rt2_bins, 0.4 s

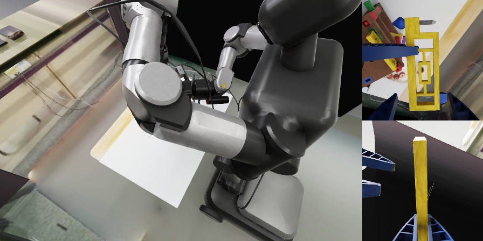R 413 93 391, 79 59 17, 34 -20 -92, 10. L 441 66 455, 22 0 -97, 80 57 18, 54. Camera 104 436 910, 24 -45 -86, -88 -47 0

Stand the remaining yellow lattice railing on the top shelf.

0 128 128 128 128 128 128 255 127 127 132 128 128 128 118
